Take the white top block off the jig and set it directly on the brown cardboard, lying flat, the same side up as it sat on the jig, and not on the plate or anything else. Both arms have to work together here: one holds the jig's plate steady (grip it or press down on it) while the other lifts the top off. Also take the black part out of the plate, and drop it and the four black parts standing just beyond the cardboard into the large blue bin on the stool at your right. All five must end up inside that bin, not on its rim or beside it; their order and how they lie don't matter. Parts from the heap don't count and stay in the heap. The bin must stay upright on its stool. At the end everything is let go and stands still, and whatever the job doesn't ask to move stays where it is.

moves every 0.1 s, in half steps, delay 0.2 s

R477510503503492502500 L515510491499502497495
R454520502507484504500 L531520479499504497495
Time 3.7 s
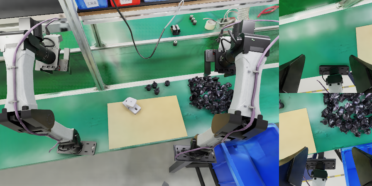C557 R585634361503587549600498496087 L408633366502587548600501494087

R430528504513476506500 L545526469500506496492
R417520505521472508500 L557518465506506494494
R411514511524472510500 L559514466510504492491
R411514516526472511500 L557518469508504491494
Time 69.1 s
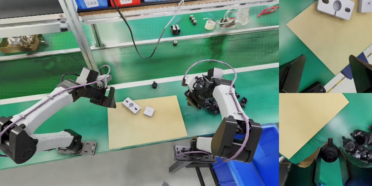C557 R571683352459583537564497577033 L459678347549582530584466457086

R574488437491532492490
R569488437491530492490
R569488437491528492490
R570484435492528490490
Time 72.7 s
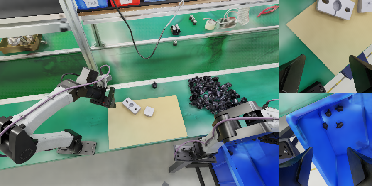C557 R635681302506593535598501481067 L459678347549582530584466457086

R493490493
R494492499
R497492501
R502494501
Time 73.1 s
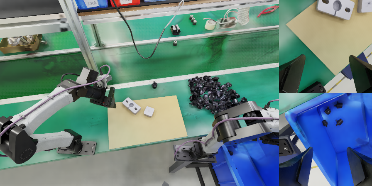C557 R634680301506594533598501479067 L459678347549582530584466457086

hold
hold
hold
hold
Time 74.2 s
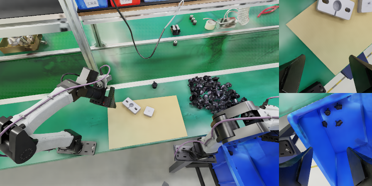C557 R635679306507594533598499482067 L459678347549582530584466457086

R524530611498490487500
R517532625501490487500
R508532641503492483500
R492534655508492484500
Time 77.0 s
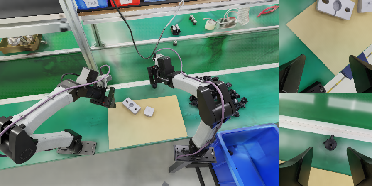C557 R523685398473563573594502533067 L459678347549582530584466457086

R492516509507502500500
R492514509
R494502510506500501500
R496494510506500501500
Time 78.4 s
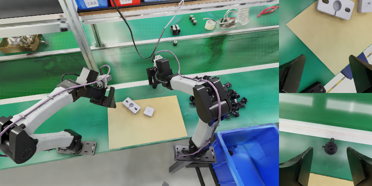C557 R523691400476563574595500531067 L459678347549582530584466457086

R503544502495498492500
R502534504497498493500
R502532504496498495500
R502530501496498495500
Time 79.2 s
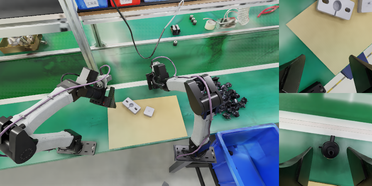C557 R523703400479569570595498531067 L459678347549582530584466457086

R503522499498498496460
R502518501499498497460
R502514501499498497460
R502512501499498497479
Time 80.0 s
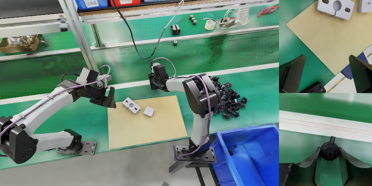C557 R523705400479569569595498531032 L459678347549582530584466457086

R503512499
R503512499
R504512498
R503484499503498499490
R503456499506498501490
R505412496514498504490
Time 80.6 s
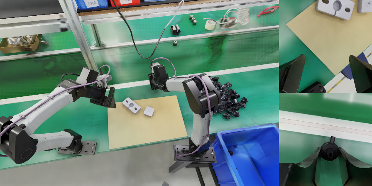C557 R523705401479569570595498531032 L459678347549582530584466457086

R508370495521498508490
R524360480520502510490
R540372466515506509490
R558424444500510504490
R571462433490514501490
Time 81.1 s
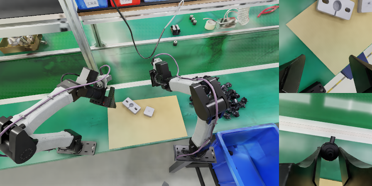C557 R524689399476560576595499531032 L459678347549582530584466457086

R578480430486516501490
R578480426485518502490
R574474428485518505490
R573472427487518506490
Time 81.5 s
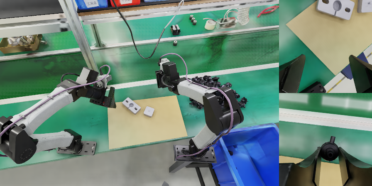C557 R534686389481564575597499526032 L459678347549582530584466457086

R571476426487518506490
R571484422485516505490
R569486422484516507490
R568488420484514507490
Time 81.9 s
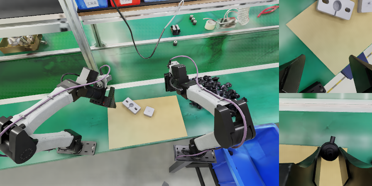C557 R546683381488567573599499517032 L459678347549582530584466457086

R564490419483514508490
R561494416483512508490
R560496417481512507490
R559498414482510506490
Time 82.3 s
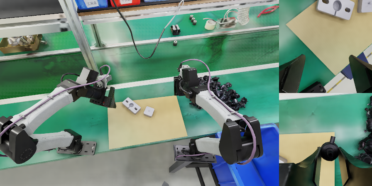C557 R558682371494570571600501507032 L459678347549582530584466457086

R558498416482508506490
R557498415482506506490
R557498415482506506490
R554500416482504506490
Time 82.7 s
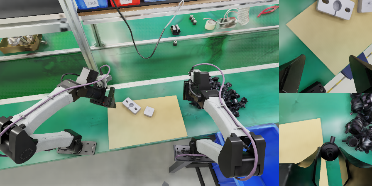C557 R569682362500574567600503497032 L459678347549582530584466457086

R552502415481504507490
R550502415481502507490
R546500418483502508490
R544496421486500508490
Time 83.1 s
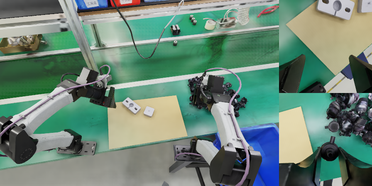C557 R582682352506579561599502487032 L459678347549582530584466457086

R543492426488500509490
R543488430489498507490
R544482436490498508490
R544478443493498507490
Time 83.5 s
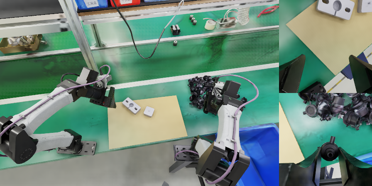C557 R594685341510584553598502478032 L459678347549582530584466457086

R547476447493498507490
R544478447493498507490
R544476447494498506490
R542476446496498507490
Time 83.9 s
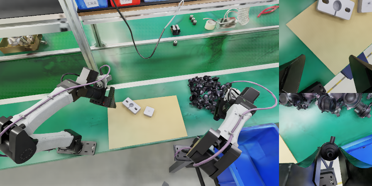C557 R606685332512588546596502471032 L459678347549582530584466457086

R542476443496500507490
R542476443496500507490
R539476444496500507490
R537476443497502505490
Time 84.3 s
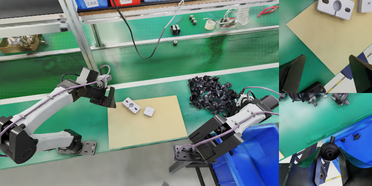C557 R617685322514590541594501465032 L459678347549582530584466457086

R536476442497502505490
R532476444497502505490
R517476464499500506490
R510478469499500506490
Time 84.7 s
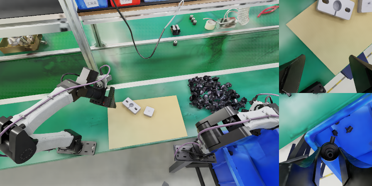C557 R627685312516592535592499460032 L459678347549582530584466457086

R507478469499500506490
R506478466497504505490
R505478468497504505490
R497478477
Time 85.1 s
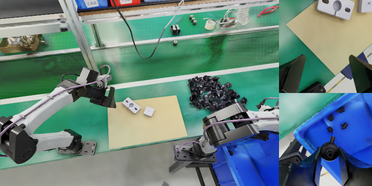C557 R632685307516593533591499459032 L459678347549582530584466457086

R495476481499502506490
R494478482499502506490
R494478482499502506490
R493478481500502507490
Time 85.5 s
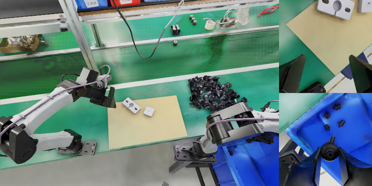C557 R635685304517593531591498458032 L459678347549582530584466457086

R493478481500502507490
R491478485501502506490
R487478490501502506538
R483478494501502506538
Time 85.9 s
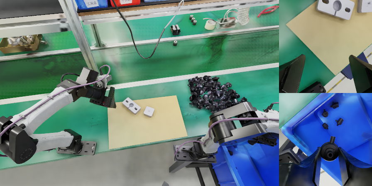C557 R637685302517594530590498456032 L459678347549582530584466457086

R483478497501502506530
R483478497501502506500
R483478497501502506500
R483482497501500506500
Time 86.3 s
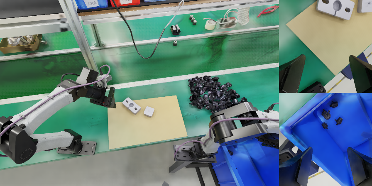C557 R637684301517594530590498456069 L459678347549582530584466457086

R482488498501500506500
R483492501
R489494503
R496494502
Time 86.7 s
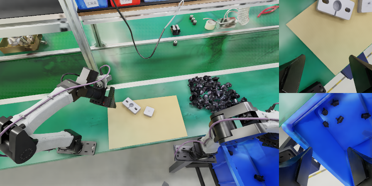C557 R635683300514594529590500456069 L459678347549582530584466457086

R501494503
R502496504
R502498504
R502498504
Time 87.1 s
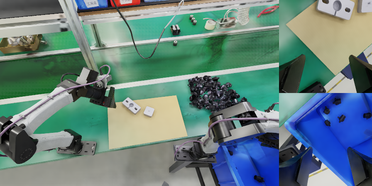C557 R634682300514594529590500456069 L459678347549582530584466457086

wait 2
R503486502502500492500
R503474502501500487500
R504456500502498478510
R504446500502498471510
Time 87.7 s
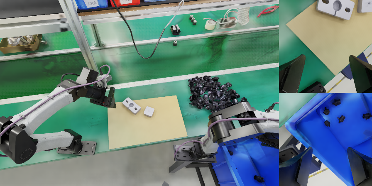C557 R634680301517594530590498456069 L459678347549582530584466457086

R504446500502498471511
R506452501502498473505
R507466500501498479506
R507476500500498484500
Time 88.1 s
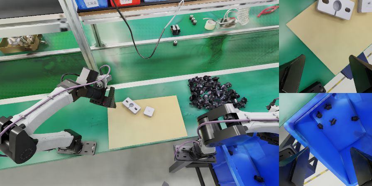C557 R634671301531590531589484457083 L459678347549582530584466457086

R509486501501500491500
R510492499501500494500
R512498500
R510500499
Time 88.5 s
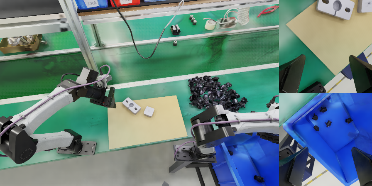C557 R634668301535588532588480457086 L459678347549582530584466457086

R510500499
R510500499
R510500499
R509500501
R509500501
R509500501
R506500501
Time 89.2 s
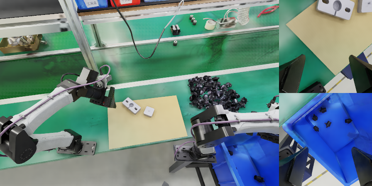C557 R634668301536587532588480457086 L459678347549582530584466457086

R504502500
hold
hold
hold
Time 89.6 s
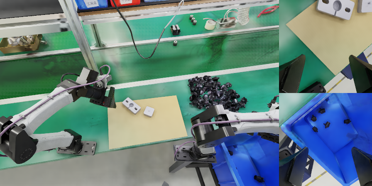C557 R635668301537587533588479457086 L459678347549582530584466457086

hold
hold
hold
hold
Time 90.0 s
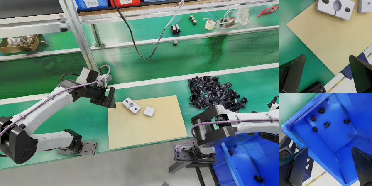C557 R635668301537587533588479457086 L459678347549582530584466457086

hold
hold
hold
hold
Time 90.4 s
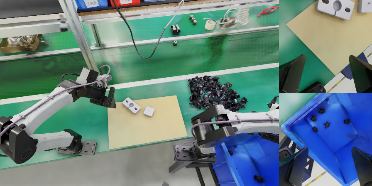C557 R635668301537587533588479457086 L459678347549582530584466457086

hold
hold
hold
hold
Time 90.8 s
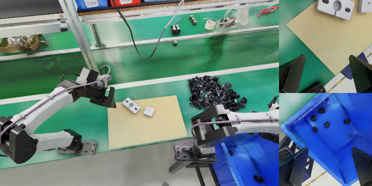C557 R635668301537587533588479457086 L459678347549582530584466457086

done
